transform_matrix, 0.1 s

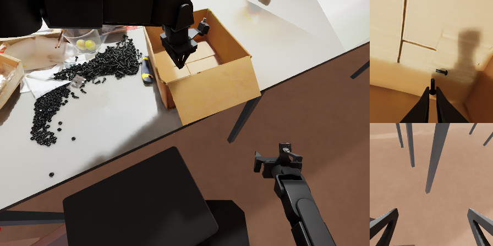R 421 -292 -135, 82 -11 -56, -3 -99 14, 99. L 655 45 80, 1 -1 -100, -82 -58 0, 9. Base. Camera 218 24 455, 50 1 -87, 0 -100 -1
right matrix: 0.569 -0.034 0.822 0.421 0.097 -0.989 -0.108 -0.292 0.817 0.141 -0.560 -0.135; gripper: 0.099
left matrix: 0.578 -0.816 0.008 0.655 -0.816 -0.579 -0.010 0.045 0.012 -0.001 -1.000 0.080; gripper: 0.009
base: 0.000 0.000 0.000

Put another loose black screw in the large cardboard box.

right matrix: 0.569 -0.033 0.821 0.421 0.097 -0.989 -0.107 -0.292 0.816 0.141 -0.560 -0.135
left matrix: 0.570 -0.822 0.010 0.654 -0.822 -0.570 0.013 0.048 -0.005 -0.016 -1.000 0.064; gripper: 0.000
